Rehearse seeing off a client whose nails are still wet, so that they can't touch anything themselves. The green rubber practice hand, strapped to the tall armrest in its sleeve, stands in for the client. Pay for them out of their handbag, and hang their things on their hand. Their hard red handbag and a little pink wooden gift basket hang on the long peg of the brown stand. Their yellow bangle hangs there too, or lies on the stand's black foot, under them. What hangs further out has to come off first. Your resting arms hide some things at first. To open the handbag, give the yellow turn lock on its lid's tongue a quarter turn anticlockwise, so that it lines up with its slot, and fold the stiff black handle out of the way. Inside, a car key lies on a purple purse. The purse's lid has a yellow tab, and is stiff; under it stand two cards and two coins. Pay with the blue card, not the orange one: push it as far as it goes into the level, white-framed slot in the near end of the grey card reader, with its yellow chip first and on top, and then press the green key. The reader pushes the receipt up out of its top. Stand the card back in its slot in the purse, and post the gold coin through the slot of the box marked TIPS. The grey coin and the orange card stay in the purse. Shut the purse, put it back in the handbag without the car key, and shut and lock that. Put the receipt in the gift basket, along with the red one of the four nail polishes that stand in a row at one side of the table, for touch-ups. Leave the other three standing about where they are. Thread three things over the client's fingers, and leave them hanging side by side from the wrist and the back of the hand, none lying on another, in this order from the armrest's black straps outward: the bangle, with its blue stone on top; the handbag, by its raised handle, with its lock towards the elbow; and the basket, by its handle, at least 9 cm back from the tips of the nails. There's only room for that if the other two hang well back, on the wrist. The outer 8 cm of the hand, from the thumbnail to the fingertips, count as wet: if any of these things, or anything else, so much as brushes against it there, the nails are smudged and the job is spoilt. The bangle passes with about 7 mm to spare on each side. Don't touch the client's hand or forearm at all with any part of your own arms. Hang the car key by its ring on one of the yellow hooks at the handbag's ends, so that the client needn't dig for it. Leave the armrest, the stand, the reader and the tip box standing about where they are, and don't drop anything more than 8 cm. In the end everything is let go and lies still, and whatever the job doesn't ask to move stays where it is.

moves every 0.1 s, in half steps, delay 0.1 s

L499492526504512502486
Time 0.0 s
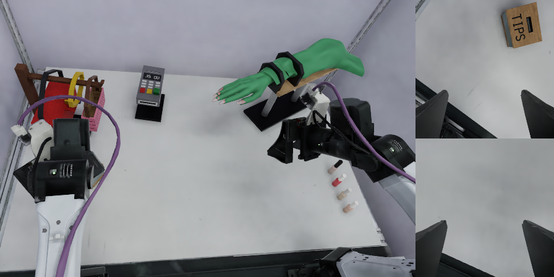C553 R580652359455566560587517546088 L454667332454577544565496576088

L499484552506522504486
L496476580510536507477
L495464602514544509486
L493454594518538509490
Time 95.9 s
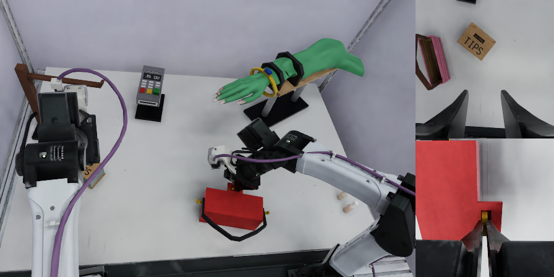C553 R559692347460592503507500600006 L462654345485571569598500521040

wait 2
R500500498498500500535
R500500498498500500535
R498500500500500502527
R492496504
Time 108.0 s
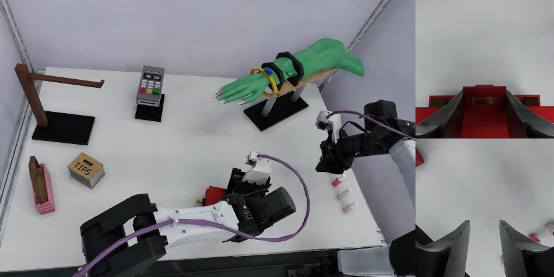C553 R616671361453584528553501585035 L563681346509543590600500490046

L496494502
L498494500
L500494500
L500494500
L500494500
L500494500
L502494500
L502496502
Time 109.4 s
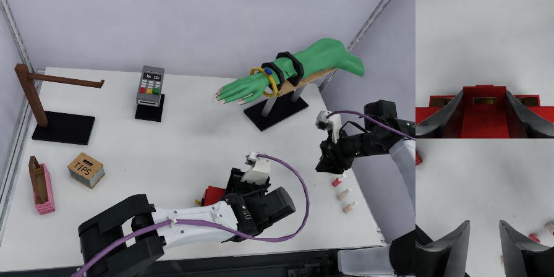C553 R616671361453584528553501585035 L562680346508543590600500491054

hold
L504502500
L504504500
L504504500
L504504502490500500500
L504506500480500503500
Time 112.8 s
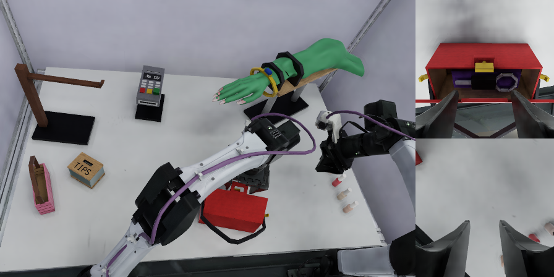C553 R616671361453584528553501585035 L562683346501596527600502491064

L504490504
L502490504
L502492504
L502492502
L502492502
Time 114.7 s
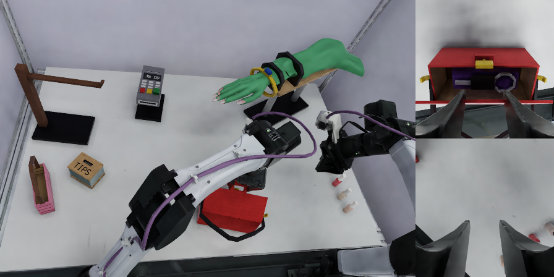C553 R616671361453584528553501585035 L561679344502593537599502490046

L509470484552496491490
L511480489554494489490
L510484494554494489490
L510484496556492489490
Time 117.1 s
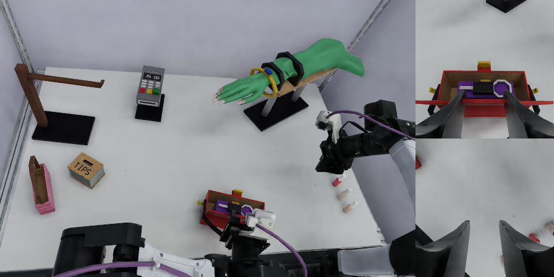C553 R616671361453584528553501585035 L561671322512506599599498488046

L492510496504494500490
L492516496504494502490
L492516496504496502490
L494516496
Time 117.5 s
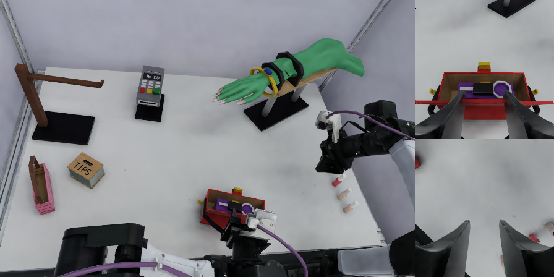C553 R616671361453584528553501585035 L560671322511504599599498489046

L496512496
L498506498
L498506500
L500506500
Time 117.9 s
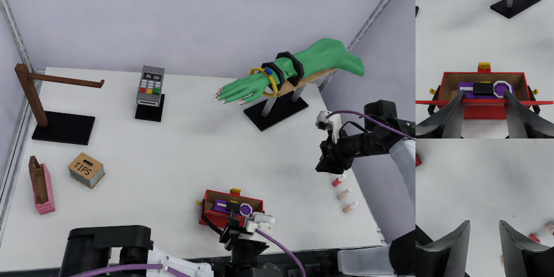C553 R616671361453584528553501585035 L560672321510503600600498491046

L500506500
L500506500
L500506500
L500504500
L500504500
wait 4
L500502500498500500521
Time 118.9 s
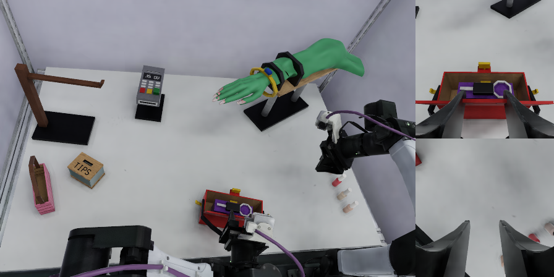C553 R616671361453584528553501585035 L560672321510503600600498491046

L500502500498500502521
L502500500500500500520
L504494500
L506490500
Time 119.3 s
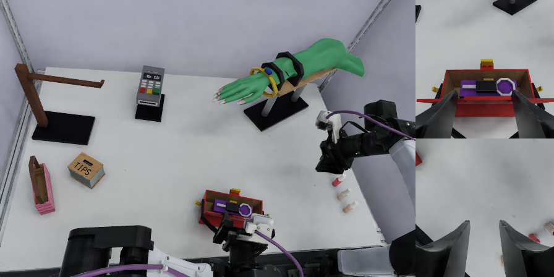C553 R616671361453584528553501585035 L559674321509503600600500491066

L506492500
L504494500
L502468494
L501442486
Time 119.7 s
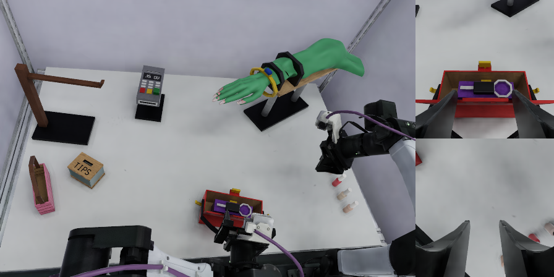C553 R616671361453584528553501585035 L559673321509503600600498491066

L500426494494512508495
L498414502489522511495
L491428512483534519493
L493448516479542527500
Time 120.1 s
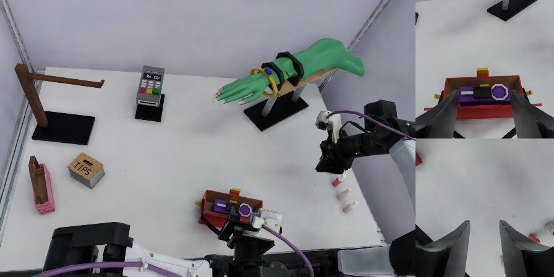C553 R616671361453584528553501585035 L560663320514505599599500485061

L497472518478546535494
L501484516478550541500
L505496512476550541494
L504500510474550541500
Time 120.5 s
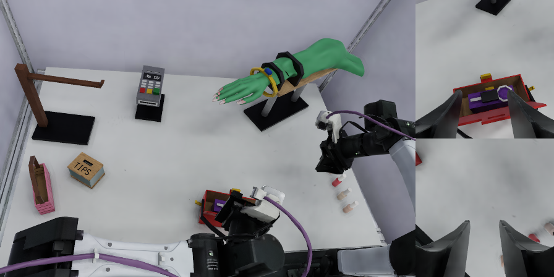C553 R616671361453584528553501585035 L557657325531519593593512466054

L506504506474550539495
L506508502472552537500
L506510500472552535495
L506510498470550536500
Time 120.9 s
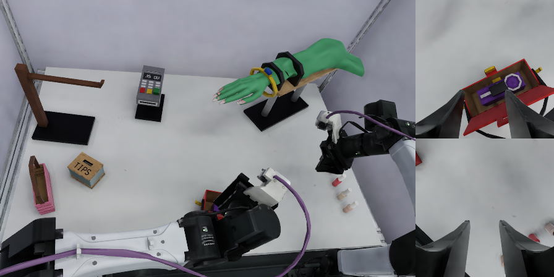C553 R616671361453584528553501585035 L557658327541534584584522450049

L508506498470550534494
L510512498470550534500
L508520498468550536495
L504524498468550538500
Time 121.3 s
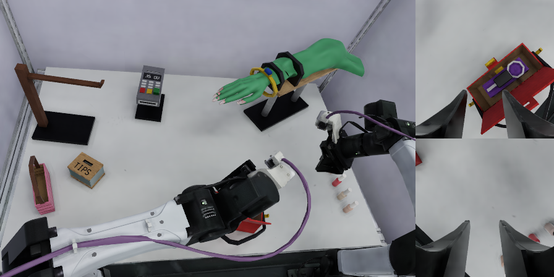C553 R616671361453584528553501585035 L556658331549554568567527430043

L504520498468550536495
L502518500468550534500
L498522498468550532494
L496526498468550532500
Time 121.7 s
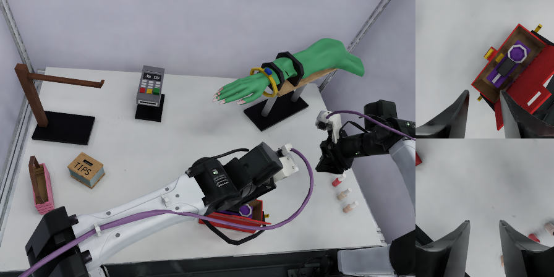C553 R616671361453584528553501585035 L556661334550571550547526416037

L496534494467550530500
L498538492467550530500
L499550486467552528500
L501558484467552528500
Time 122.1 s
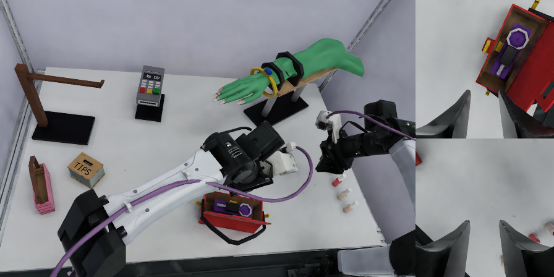C553 R616671361453584528553501585035 L555667337545584531526521406035

L503564476471548525500
L505560474473542519500
L505548472477536515500
L507528476482528507500
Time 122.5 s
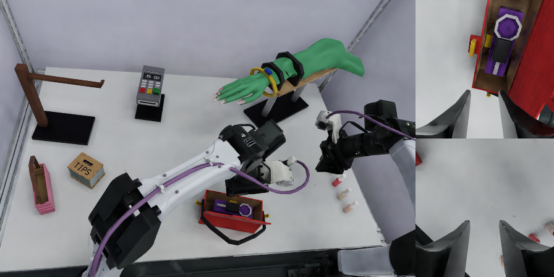C553 R616671361453584528553501585035 L555678336535593512505511401035

L509518480486522503500
L509512480488518501500
L509512480488516501500
L509514480488514503500
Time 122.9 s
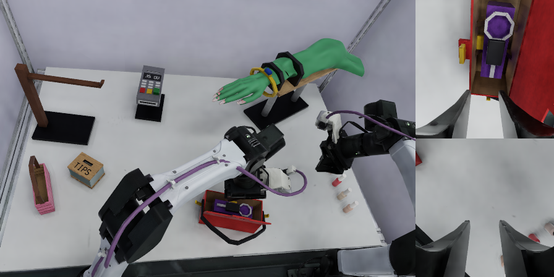C553 R616671361453584528553501585035 L555682335533594507497508400035

L509514482486512503500
L509512482488512501500
L511510479488512501500
L509506480488510499500
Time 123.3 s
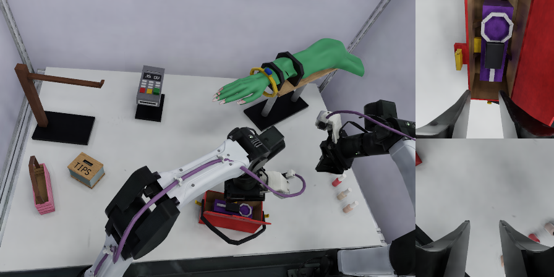C553 R616671361453584528553501585035 L555684335530595504493506400035

L509502480488508499500
L509498480490506496500
L509494482490506496500
L509492482492504496500
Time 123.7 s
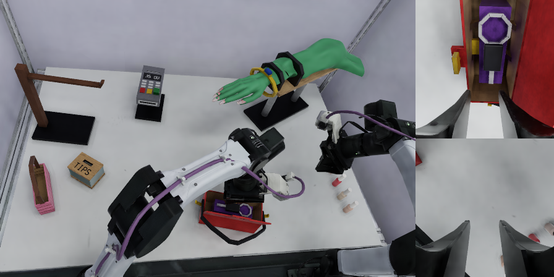C553 R616671361453584528553501585035 L555686335529596502491505401035

L509492482492504496500
L507494484492504496500
L503498486494502498500
L502500492
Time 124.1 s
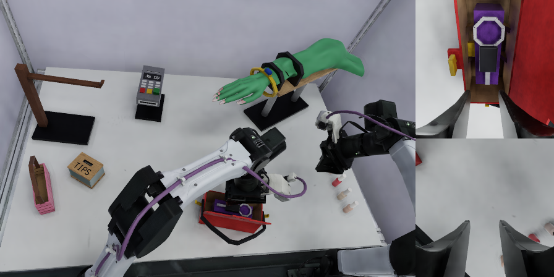C553 R616671361453584528553501585035 L556685334530595499490503401035

hold
hold
hold
hold
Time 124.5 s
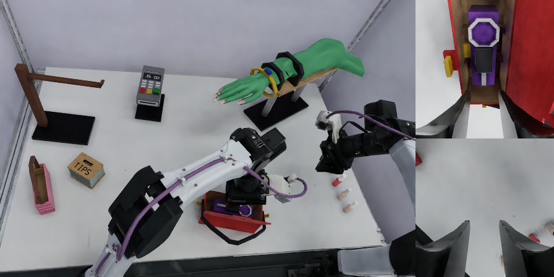C553 R616671361453584528553501585035 L556685333531595498489501401035

hold
L508516500500500500500
L516530497
L516532499
L516538499500502498500
L510540500
L508542498
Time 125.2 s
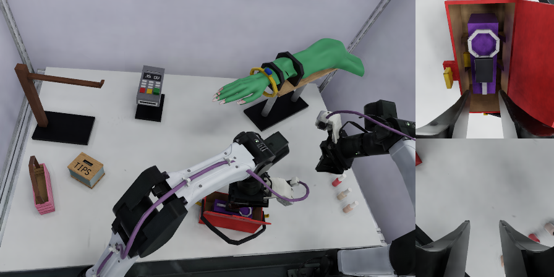C553 R616671361453584528553501585035 L558687332531595498487502401035

L508536496
L508534496
L506532496
L504534498
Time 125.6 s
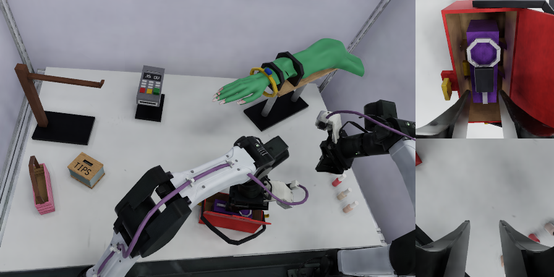C553 R616671361453584528553501585035 L560691332532595498486502401035

L504536498
L502534498
L500528496
L498520496
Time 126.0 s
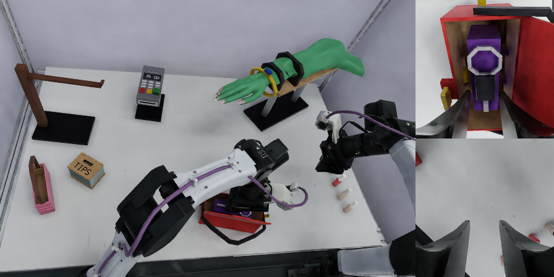C553 R616671361453584528553501585035 L561693332532595497486502401035

L496516496
L496516496
L494516496
L494514496
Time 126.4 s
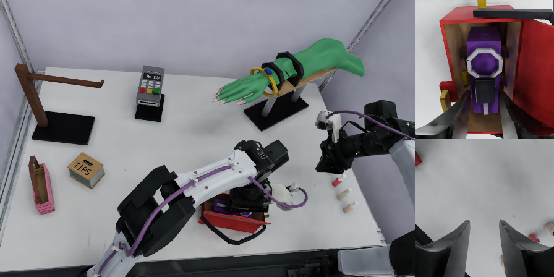C553 R616671361453584528553501585035 L561695332531595497487502401035

L498506498
hold
hold
hold
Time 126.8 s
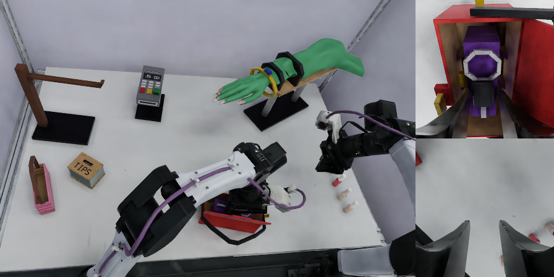C553 R616671361453584528553501585035 L561696332531595497488501401035

hold
hold
L498498500502500500465
L498498500502500502465
L498498500500500502477
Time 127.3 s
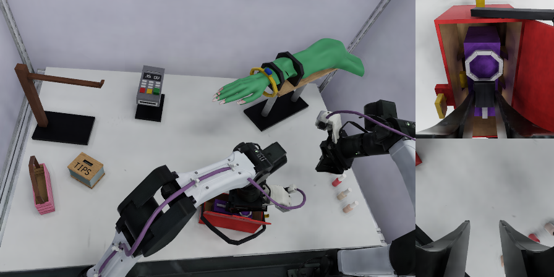C553 R616671361453584528553501585035 L561696332531595497488501401023

L498498500500500502477
L498498500500500502477
L498470500
L498444500
L476424505500506496490
L453416514500510492490
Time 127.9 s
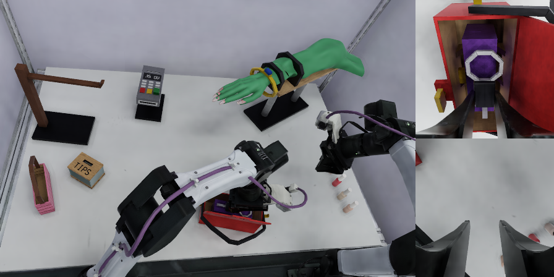C553 R616671361453584528553501585035 L561692332531595497488501401023

L421436514493518488490
L403442519491524480490
L407452517493528476490
L410476510491534474490
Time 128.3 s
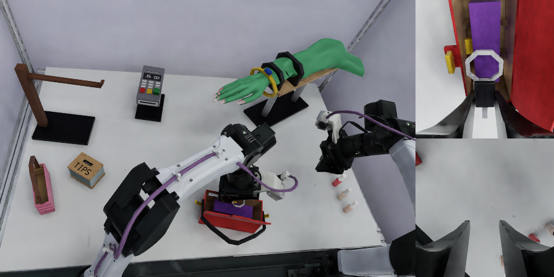C553 R616671361453584528553501585035 L548684336536593493483499401023

L420494508491540472490
L428504506491538472490
L432512501493536472490
L444512495495534470490
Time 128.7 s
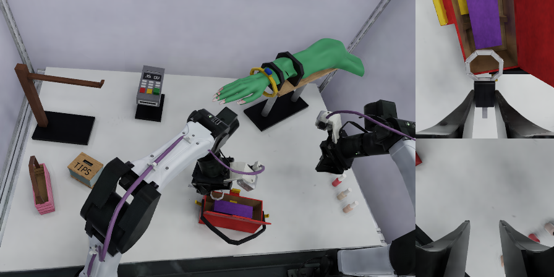C553 R616671361453584528553501585035 L535687340542589483471496404023

L455512490497530472490
L464506492499526472490
L478500491501520476490
L488500491501516480490
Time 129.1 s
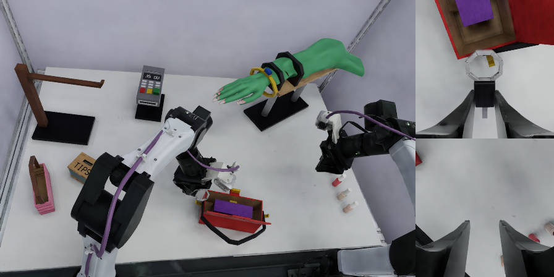C553 R616671361453584528553501585035 L528691340547585477462496408023

L494500490501512484490
L498500490501510486490
L496502494501506486490
L496502496501504486490
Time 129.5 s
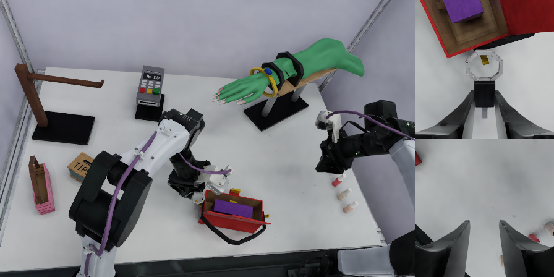C553 R616671361453584528553501585035 L526694339548584474457497410023

L496502496501504486490
L498500498503504488490
L500496498503504488490
L502490498501502488490
